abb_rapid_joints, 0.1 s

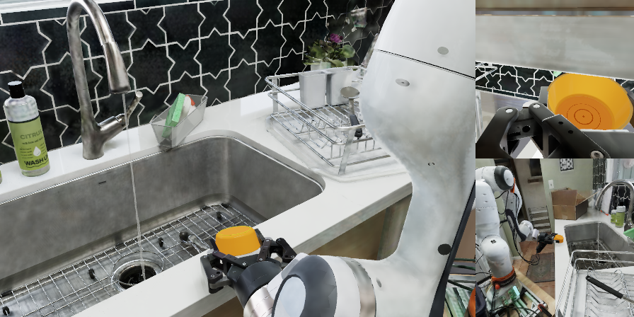R joints -5 7 33 -154 -87 89 159, 422 -73 267, 41 -91 -8, 91 42 -2, 74. Camera 353 520 733, 9 -88 -46, -99 -11 0
MoveAbsJ [-4.8,7.2,32.6,-153.6,-87.0,89.0,159.3], vmax, fine, tool0;
g_MoveTo 74.2;

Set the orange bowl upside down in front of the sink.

MoveAbsJ [-3.8,12.8,32.4,-151.3,-89.0,84.9,162.7], vmax, fine, tool0;
g_MoveTo 34.1;
